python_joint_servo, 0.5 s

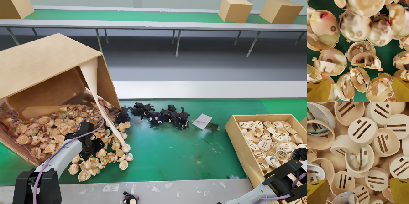R joints -68 127 133 -79 0 -24, 178 -752 212, 10 -27 -96, -70 -70 12, 70. L joints -1 90 59 -43 0 -42, 326 292 108, 28 0 -96, 62 -76 18, 69. Camera -66 2 907, 69 -5 -72, -4 -100 3
right.servo_j([-1.190, 2.219, 2.323, -1.381, 0.005, -0.423])
right.gripper.move(0.070)
left.servo_j([-0.021, 1.569, 1.034, -0.758, -0.004, -0.729])
left.gripper.move(0.069)

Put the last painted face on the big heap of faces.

left.servo_j([-0.021, 1.513, 1.091, -0.854, 0.009, -0.726])
left.gripper.move(0.068)
